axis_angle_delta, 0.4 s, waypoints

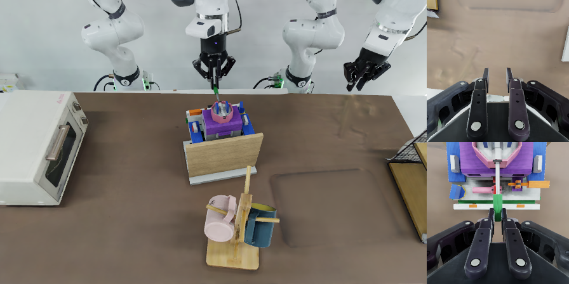R 385 -8 296, 26 5 -97, 19 -98 0, 12. L 410 430 316, 0 0 -100, 11 -99 0, 28. Camera 1031 -35 884, -58 3 -81, 1 100 2

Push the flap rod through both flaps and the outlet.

right position: 0.9 0.4 0.0; rotation: 0.88 -0.03 0.47 0.2; gripper: 0.0
left position: 0.0 0.0 0.0; gripper: 2.8
